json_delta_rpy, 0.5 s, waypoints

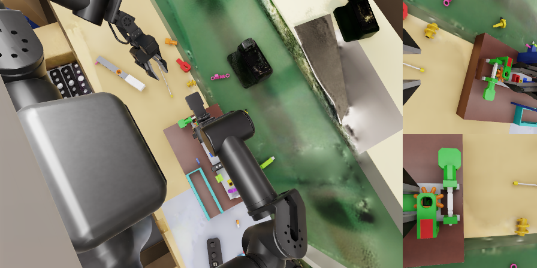R 281 83 99, 1 26 -97, 100 -3 0, 30. L 238 334 151, 16 -59 -79, -97 -26 0, 33. Camera 192 -67 973, 8 16 -98, 88 -48 0

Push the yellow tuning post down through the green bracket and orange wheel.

{"right": {"position": {"x": -1.3, "y": -16.5, "z": 25.8}, "rotation": {"roll": 0.1, "pitch": -0.2, "yaw": 0.3}, "grip": 0.32}, "left": {"position": {"x": 0.0, "y": 0.0, "z": 0.1}, "rotation": {"roll": -0.1, "pitch": 0.0, "yaw": 0.0}, "grip": 0.30}}
